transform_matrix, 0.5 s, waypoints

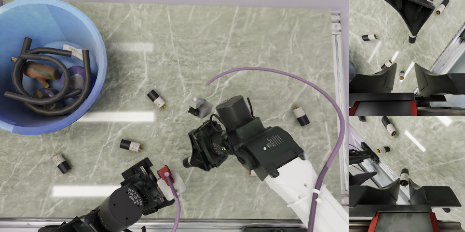R 253 -46 118, -11 59 -80, 47 -68 -56, 27. L 210 60 151, 38 -57 -73, -83 -56 1, 56. Camera 307 29 701, 10 -3 -99, 2 -100 3
right matrix: 0.875 0.470 -0.113 0.253 0.441 -0.679 0.587 -0.046 0.199 -0.564 -0.802 0.118; gripper: 0.027
left matrix: 0.415 -0.826 0.381 0.210 -0.598 -0.563 -0.570 0.060 0.685 0.009 -0.728 0.151; gripper: 0.056

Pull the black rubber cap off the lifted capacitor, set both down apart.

right matrix: 0.930 0.296 -0.216 0.253 0.343 -0.497 0.797 -0.010 0.129 -0.815 -0.565 0.164; gripper: 0.000
left matrix: 0.341 -0.850 0.402 0.233 -0.552 -0.527 -0.646 0.021 0.761 -0.002 -0.649 0.142
